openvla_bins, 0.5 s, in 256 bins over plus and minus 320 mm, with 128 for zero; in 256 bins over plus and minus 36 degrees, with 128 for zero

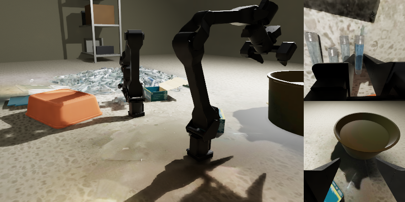R 455 -146 859, 65 51 57, 53 24 -82, 86. L -135 -1 1334, -1 96 29, 50 25 -83, 18. Camera 389, 0 -96 -28

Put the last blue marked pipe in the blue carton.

128 128 128 128 128 128 255 137 106 127 129 133 128 16
